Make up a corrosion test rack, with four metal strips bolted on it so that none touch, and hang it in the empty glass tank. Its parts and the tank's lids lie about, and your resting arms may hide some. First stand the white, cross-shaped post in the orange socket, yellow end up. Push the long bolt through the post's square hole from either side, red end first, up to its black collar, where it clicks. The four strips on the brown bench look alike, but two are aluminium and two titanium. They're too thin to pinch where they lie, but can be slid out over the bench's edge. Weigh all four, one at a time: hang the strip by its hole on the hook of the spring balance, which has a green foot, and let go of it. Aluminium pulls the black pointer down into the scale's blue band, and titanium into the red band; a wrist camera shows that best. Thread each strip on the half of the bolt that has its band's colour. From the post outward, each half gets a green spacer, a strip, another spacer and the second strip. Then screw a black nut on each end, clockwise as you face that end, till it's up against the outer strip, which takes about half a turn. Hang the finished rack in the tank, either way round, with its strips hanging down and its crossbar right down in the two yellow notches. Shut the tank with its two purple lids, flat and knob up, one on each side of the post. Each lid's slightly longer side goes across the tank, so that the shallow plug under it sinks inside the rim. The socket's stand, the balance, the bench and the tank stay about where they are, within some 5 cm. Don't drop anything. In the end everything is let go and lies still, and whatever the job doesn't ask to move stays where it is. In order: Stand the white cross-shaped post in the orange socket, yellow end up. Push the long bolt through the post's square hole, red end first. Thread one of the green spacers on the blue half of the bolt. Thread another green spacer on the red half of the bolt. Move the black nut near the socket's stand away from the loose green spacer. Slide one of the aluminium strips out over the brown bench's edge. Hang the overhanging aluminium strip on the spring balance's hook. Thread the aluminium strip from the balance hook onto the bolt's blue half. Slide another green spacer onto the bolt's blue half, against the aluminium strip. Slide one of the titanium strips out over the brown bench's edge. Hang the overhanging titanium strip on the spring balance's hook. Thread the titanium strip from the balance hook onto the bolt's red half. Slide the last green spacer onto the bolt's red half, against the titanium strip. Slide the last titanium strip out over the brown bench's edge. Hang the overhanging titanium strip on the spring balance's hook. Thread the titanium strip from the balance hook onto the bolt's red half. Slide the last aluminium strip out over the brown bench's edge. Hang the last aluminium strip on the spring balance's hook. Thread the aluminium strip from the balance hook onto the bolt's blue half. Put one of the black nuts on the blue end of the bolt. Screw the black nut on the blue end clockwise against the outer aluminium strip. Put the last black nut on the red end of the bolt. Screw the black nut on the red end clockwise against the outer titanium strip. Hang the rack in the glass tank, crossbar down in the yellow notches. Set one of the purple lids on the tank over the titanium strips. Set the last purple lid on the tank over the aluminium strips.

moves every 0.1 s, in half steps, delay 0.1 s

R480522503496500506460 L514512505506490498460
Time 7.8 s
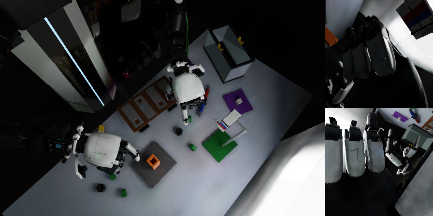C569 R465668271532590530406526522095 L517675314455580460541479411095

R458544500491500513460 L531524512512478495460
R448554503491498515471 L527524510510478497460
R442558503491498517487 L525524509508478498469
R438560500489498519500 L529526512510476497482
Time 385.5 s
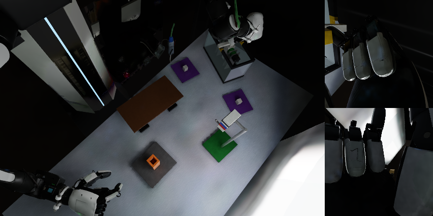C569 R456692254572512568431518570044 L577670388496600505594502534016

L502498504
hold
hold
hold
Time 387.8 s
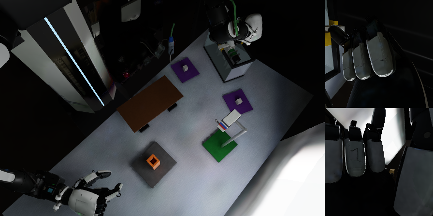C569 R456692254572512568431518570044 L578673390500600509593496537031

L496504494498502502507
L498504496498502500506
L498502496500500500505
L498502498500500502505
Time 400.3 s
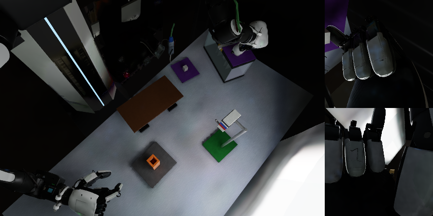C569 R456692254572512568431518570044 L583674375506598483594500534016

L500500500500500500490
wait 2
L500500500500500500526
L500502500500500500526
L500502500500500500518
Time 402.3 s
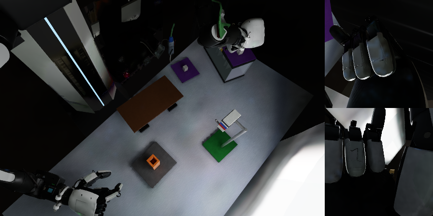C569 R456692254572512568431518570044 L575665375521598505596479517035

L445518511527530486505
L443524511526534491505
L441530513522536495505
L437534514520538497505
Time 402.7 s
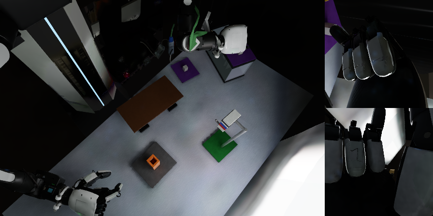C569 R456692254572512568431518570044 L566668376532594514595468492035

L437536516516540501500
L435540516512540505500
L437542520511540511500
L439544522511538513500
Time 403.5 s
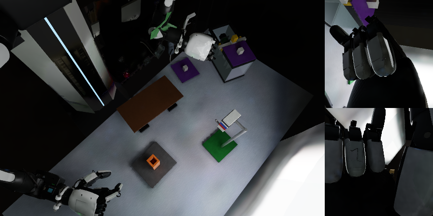C569 R456692254572512568431518570044 L546683380526596504581480445035

L451538521505530524500
L457534516503526522500
L469526514503516516500
L478522507503512512500
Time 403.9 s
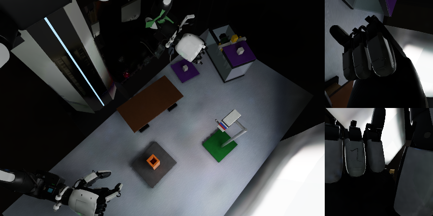C569 R456692254572512568431518570044 L536691382510600501570494429036

L482522501501510510500
L484520499500510508500
L488518499500508508500
L490514499498506508500
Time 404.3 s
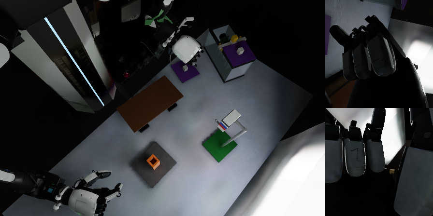C569 R456692254572512568431518570044 L533694382504600500566498425036

L492512500500504506500
L492512500500506504500
L490514499500506504500
L492510500500504504500
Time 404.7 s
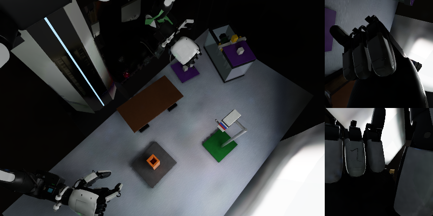C569 R456692254572512568431518570044 L531696381500600500563499423036

L496506500
hold
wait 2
L495516488500512500500
L490534473500524500500
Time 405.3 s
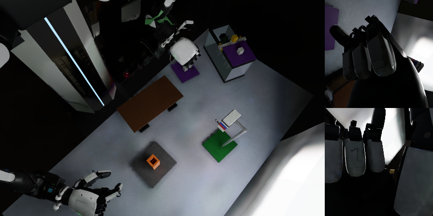C569 R456692254572512568431518570045 L530697381499600500561500421036

L488542471500524502500
L489540475498520502500
L499536488498512502500
L508534500
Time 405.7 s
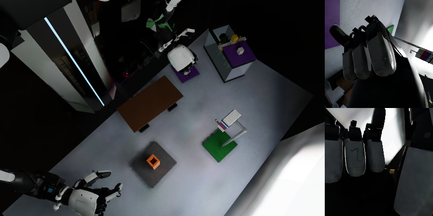C569 R456692254572512568431518570045 L529705376499600500547501412036

L508522504
L504510500500500498463
L500502500500500500463
L498500498500500500477
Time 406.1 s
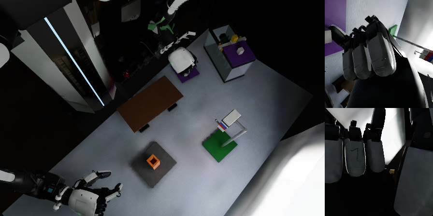C569 R456692254572512568431518570045 L530708377499600500547501412021

L500500498500500500488
L500500498500500500488
L500498498500500500488
L500474498
L500450498
L504458498
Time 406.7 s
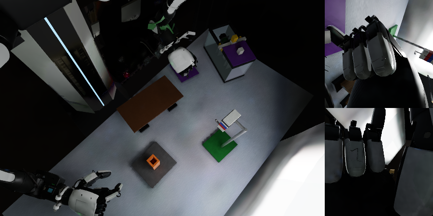C569 R456692254572512568431518570045 L529706377497600501548502412016

L508476500
L504492502
hold
hold
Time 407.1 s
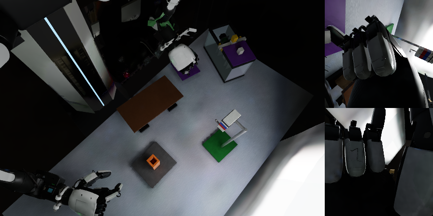C569 R456692254572512568431518570045 L530702376498600500547501412016

hold
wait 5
L510480507503488490490
L519460513507476480490
L519448513507472476490
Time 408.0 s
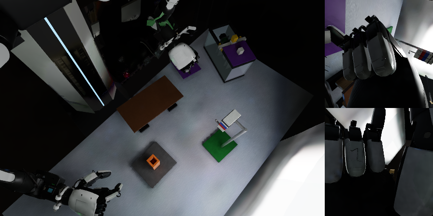C569 R456692254572512568431518570045 L532699380506600505555501416016

L517444509505472478490
L517442513505470480490
L519440515505470480490
L521438517503470480490
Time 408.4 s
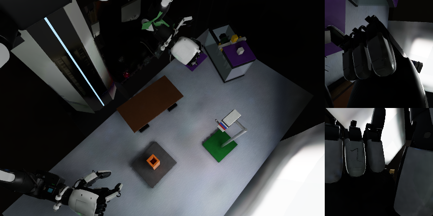C569 R456692254572512568431518570045 L536688383520597513570495429016

L523438519501468480490
L531440518497466482490
L535444518493466484490
L541450522491466486490
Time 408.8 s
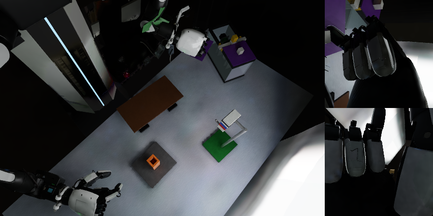C569 R456692254572512568431518570045 L540678387526595518582488445016

L545456523489464491490
L547460521488464493490
L551460519486464493490
L551462521484466493490
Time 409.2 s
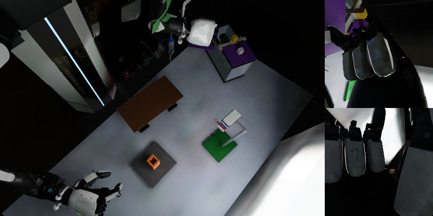C569 R456692254572512568431518570045 L548670393525595518594481471016

L551464521482466493490
L551464523482466495490
L551464523480466497490
L554466527480466501490
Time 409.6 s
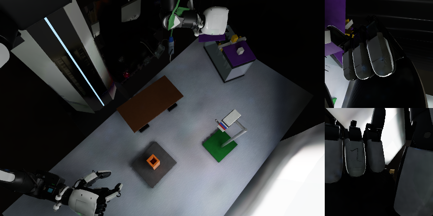C569 R456692254572512568431518570045 L555666397523596514597478493016

L554470529482466505490
L554474529483468511490
L554478525481470515490
L551486521481472519490
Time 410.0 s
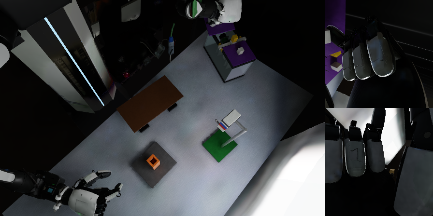C569 R456692254572512568431518570045 L563662404509599508597489520016

L553492517481474519490
L542514506487482511490
L530530496492490504490
L514540493500498506490
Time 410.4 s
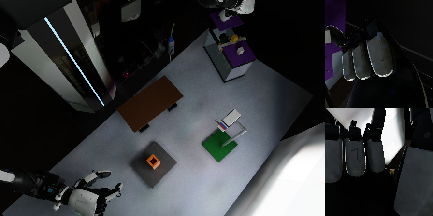C569 R456692254572512568431518570045 L570661407501600499594499534016

L504530492
L502524494
L504520496
L504520498
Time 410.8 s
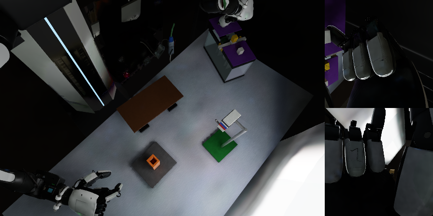C569 R456692254572512568431518570045 L571667406499600499594502535016

L504520496
L502518496
L504518494
L504518496
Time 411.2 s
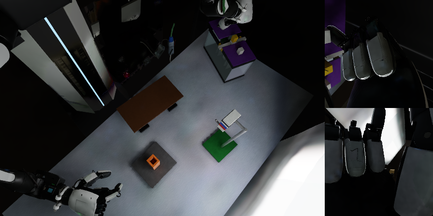C569 R456692254572512568431518570045 L571671405498600499594502534016

L504512498
L502506500
hold
hold
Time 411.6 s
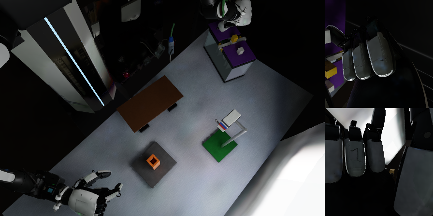C569 R456692254572512568431518570045 L571673404498600499594502534016

hold
hold
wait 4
L504502494
L505502490
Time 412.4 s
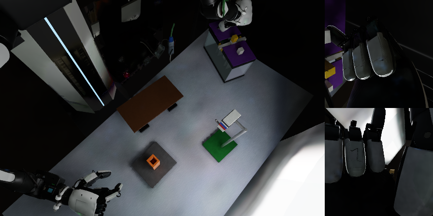C569 R456692254572512568431518570045 L572672405498600500594502534016

L507504486496500498490
L503508490
L502510498
L500512498
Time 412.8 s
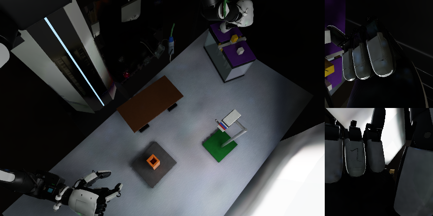C569 R456692254572512568431518570045 L573673403499600498594502534016

L498512500
L498510500
L498512500
L500500500
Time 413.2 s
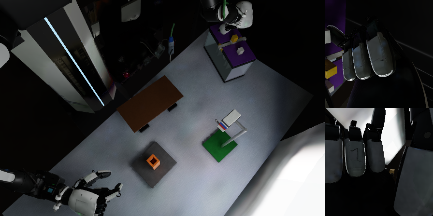C569 R456692254572512568431518570045 L573675403500600498594501534016

L500500500
hold
hold
hold
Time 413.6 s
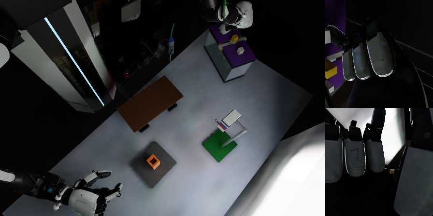C569 R456692254572512568431518570045 L573675403499600498594501534016

L500500500500500500526
L500500500500500500526
L500500500500500500519
L498502498500500500512
L498502498500500500508
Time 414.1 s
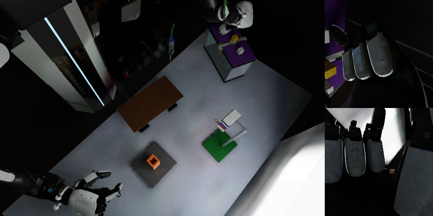C569 R456692254572512568431518570045 L573674403499600498594501534029

L498502500500500500506
L498502500500500500506
L498500500500500500505
L500480500498500500505
L500458502500500500505
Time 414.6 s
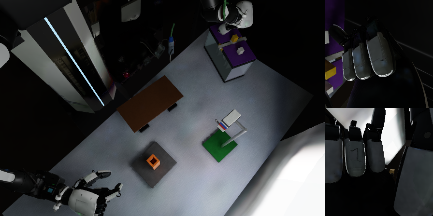C569 R456692254572512568431518570045 L573674403499600499594501534031

L505442512498498498505
L507436522496496496505
L506434528500498496505
L506434530500500496505
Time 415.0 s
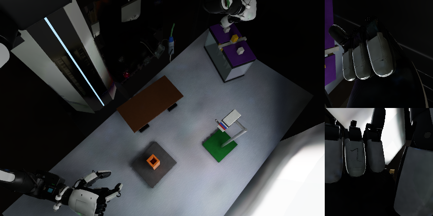C569 R456692254572512568431518570045 L573665405499600498594502534031

L503458518498498496505
L501478512502500498505
L500494502500500500505
L496502500500502502505
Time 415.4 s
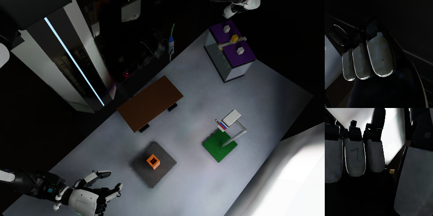C569 R456692254572512568431518570045 L574658408501600498594500535032

L498500500500500500505
L498500502502500500505
L498500500500500500505
hold
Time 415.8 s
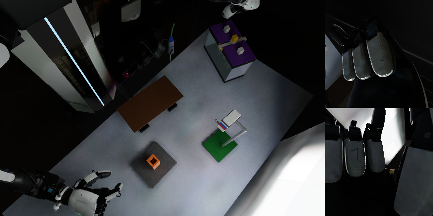C569 R456692254572512568431518570045 L574658409500600498594500534032

hold
hold
hold
hold
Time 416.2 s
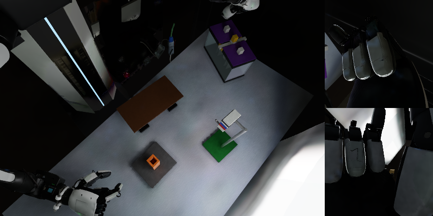C569 R456692254572512568431518570045 L573658408500600498594501534032

hold
hold
hold
hold
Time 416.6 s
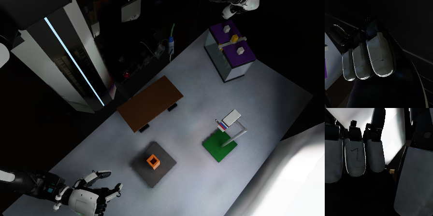C569 R456692254572512568431518570045 L573658408500600498594501534032

hold
hold
hold
hold
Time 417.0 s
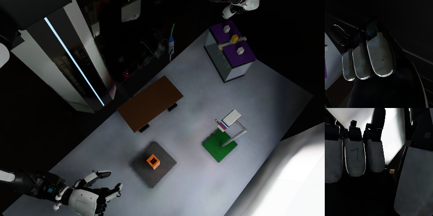C569 R456692254572512568431518570045 L573658408500600498594501534032

hold
hold
hold
hold
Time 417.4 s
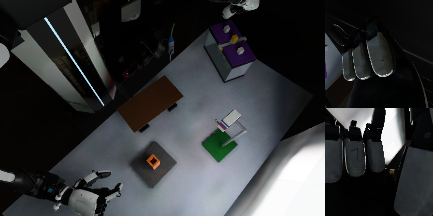C569 R456692254572512568431518570045 L573658408500600498594501534032

done
